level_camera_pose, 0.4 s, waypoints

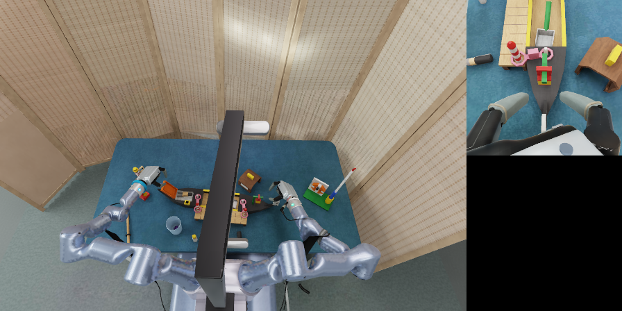R 201 1154 538, -65 75 5, 10 3 99, 35, tips 3 70 132, 5 128 139, -7 87 84, -25 86 81, -44 91 80. L -321 1153 609, 56 83 6, 8 -13 99, 27, tips -1 69 136, 1 119 143, 11 83 87, 29 83 82, 48 89 80. Camera 1333, 1 83 55, 100 -2 0
R550789385435575505510503599035t500500500i500500500m500500500r500500500l500500500 L420788402556583506508487599027t500500500i500500500m500500500r500500500l500500500

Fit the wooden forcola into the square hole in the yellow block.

R550788385434575505510502599039 L425789401537593505504493600032t500501500i500499500
